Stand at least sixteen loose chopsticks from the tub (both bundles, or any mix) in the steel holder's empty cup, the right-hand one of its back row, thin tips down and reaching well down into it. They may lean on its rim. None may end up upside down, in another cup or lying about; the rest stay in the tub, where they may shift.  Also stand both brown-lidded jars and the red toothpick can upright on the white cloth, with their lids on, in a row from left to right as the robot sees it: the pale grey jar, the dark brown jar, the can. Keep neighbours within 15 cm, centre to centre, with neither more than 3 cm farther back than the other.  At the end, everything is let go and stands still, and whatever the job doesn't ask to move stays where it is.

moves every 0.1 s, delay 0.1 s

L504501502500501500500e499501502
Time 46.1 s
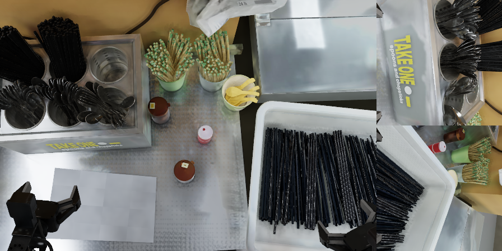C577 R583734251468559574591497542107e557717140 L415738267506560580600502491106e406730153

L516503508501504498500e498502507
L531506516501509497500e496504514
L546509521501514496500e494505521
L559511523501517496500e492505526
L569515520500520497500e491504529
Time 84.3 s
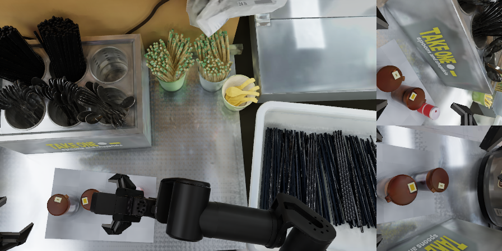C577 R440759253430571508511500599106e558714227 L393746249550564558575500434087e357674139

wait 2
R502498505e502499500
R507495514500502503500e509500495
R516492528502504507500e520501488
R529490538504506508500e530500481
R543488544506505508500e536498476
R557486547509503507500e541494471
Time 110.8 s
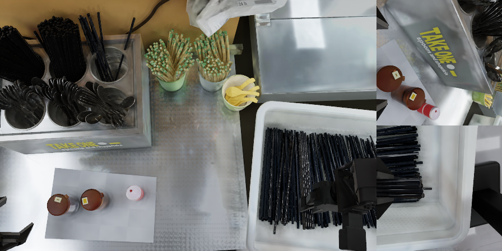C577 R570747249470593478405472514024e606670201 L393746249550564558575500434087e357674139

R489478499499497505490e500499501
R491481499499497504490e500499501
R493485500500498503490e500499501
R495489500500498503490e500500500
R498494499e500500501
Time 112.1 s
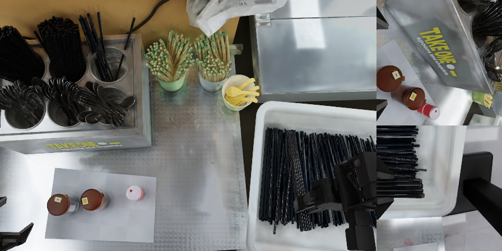C577 R562735249460588476408461511024e605670203 L393746249550564558575500434087e357674139

R442478523497510522490e494512513
R429467531496512528490e491514517
R421454538494514533490e488515522
R419441545491516536490e485515526
R422431552488516538490e481515529
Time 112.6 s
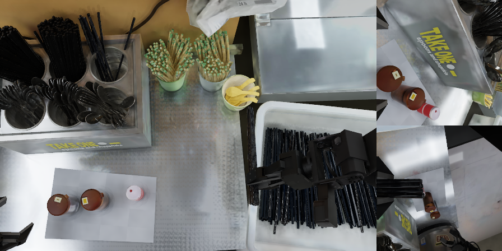C577 R528717266418555484443425534024e601676211 L393746249550564558575500434087e357674139

R427423559486517538490e478513533
R434421565482518537490e475510534
R442424568479518536490e472506536
R447434570477517532490e468503537
R450448571475516527490e466498537
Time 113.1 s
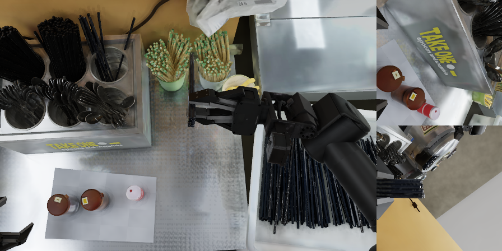C577 R492673306403481517526432569024e587681229 L393746249550564558575500434087e357674139

R451462568473516522490e464494535
R450480561472515516490e464490532
R449494551473513511490e463487529
R448507541475512506490e463485526
R450516530477511501490e465484522
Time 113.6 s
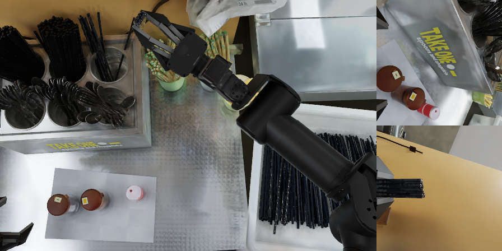C577 R471665336421472554560481577024e571678244 L393746249550564558575500434087e357674139

R453522519479509497490e468483518
R459523511482508495490e471483515
R466522505486507493490e475484512
R473520501489505493490e480487509
R481514499493503495490e485490506
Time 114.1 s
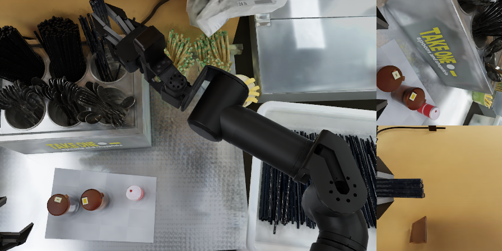C577 R450679345432501573573504568024e557670253 L393746249550564558575500434087e357674139

R490507500497502497490e491494503
R497502500e497497501
hold
hold
R500498500
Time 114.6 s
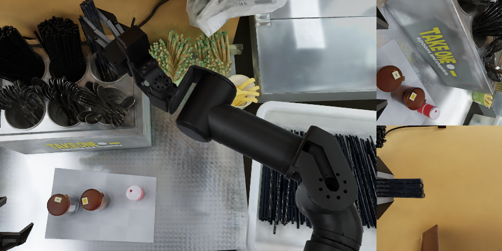C577 R447681345433505574575504567024e553669254 L393746249550564558575500434087e357674139

R500498500
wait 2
R499511504498500500490e496504500
R499541511495500500490e488517500
R498577515491500499490e478533498
R500600512488501498490e474542495
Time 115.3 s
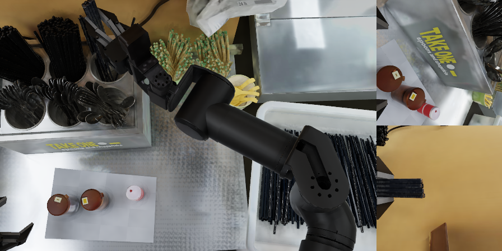C577 R447694349433509574574509566024e549673254 L393746249550564558575500434087e357674139

R501592505490501498490e475539493
R502564500493500499490e483527493
R501528499497500499490e493512497
R501507500
hold
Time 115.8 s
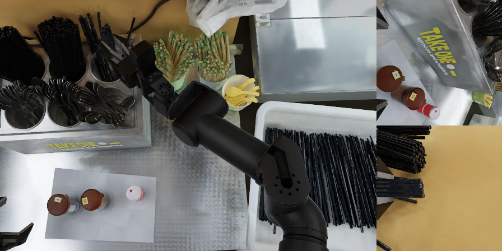C577 R447720350434517573575514565024e542685252 L393746249550564558575500434087e357674139

hold
hold
R499501500500500500540
R499501500500500500540
R500501500500500500537
R501502500499500500518
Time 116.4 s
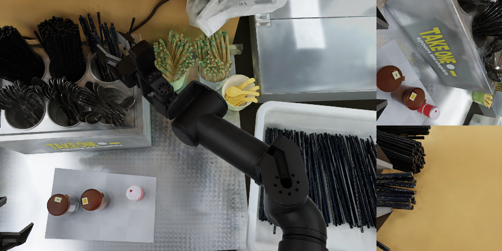C577 R447720350434517573575514565062e542685252 L393746249550564558575500434087e357674139

R500501500499500500507
hold
hold
hold
hold
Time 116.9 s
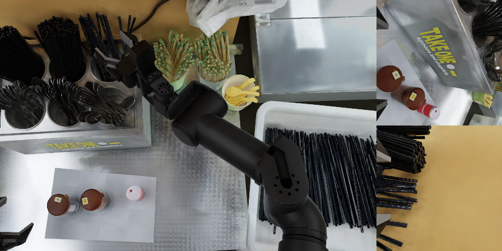C577 R447720350434518573575514565069e542685252 L393746249550564558575500434087e357674139

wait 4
R501499499e502499500
R503496495500500499500e509496501
R507492490500500497500e518491501
R509488484500499495500e525486501
R512484479500499494500e530482500
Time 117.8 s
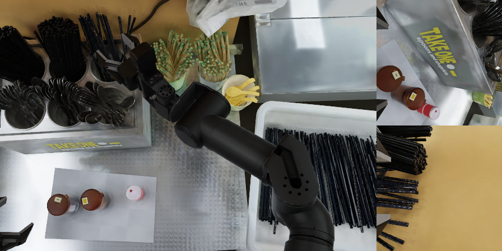C577 R449719347434520572575513565069e547683252 L393746249550564558575500434087e357674139

R514482474500499494500e533480498
R515482469500498494500e534480496
R516483466500498494500e533480494
R516484467501499494500e530482492
R514487470501499494500e525485492
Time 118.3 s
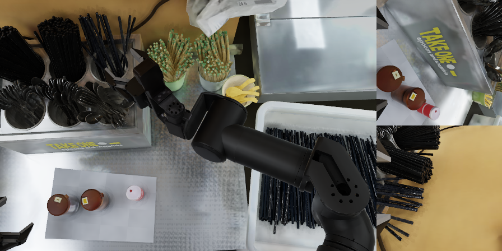C577 R457710331436529571575504566069e563673250 L393746249550564558575500434087e357674139

R511490475501499496500e519488493
R507493485e512492495
R503498494e505497498
hold
hold
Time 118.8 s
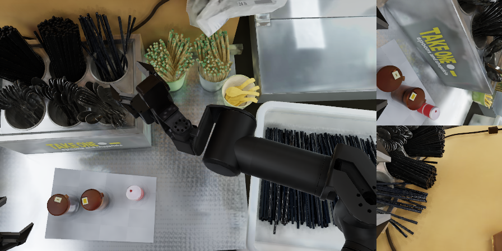C577 R460708324436531571575501567069e570669247 L393746249550564558575500434087e357674139

hold
hold
hold
hold
hold
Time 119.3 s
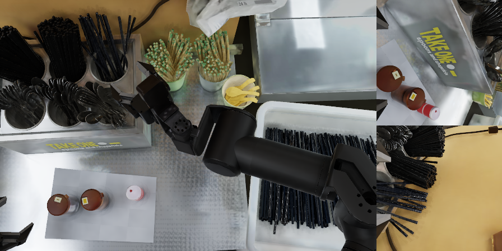C577 R460708324437531571575501566069e570669247 L393746249550564558575500434087e357674139

hold
hold
hold
hold
hold
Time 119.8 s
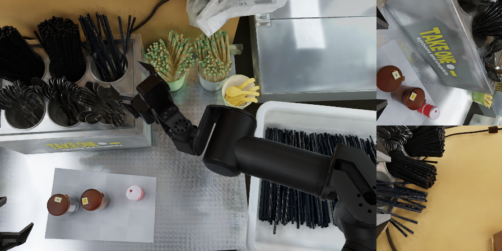C577 R460708324437531571575501566069e570669247 L393746249550564558575500434087e357674139

hold
hold
hold
hold
hold
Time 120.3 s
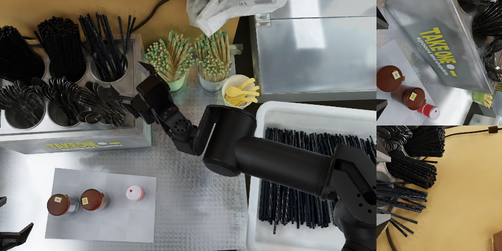C577 R460708324437531571575501566069e570669247 L393746249550564558575500434087e357674139

done
